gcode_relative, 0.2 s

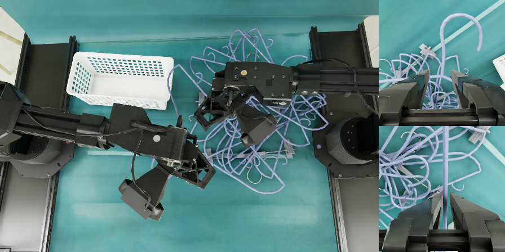R 54 -71 179, 0 -2 -100, -62 78 -1, 3. L -76 31 235, 1 1 -100, 60 80 1, 24. Camera -144 5 799, 26 1 -97, 0 -100 -1

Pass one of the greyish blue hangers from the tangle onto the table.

T1 G91 G1 X0.3 Y-0.4 Z-0.8 A0.0 B0.0 C0.0 S0.0
T2 G91 G1 X0.0 Y0.0 Z0.0 A0.0 B0.0 C0.0 S23.4
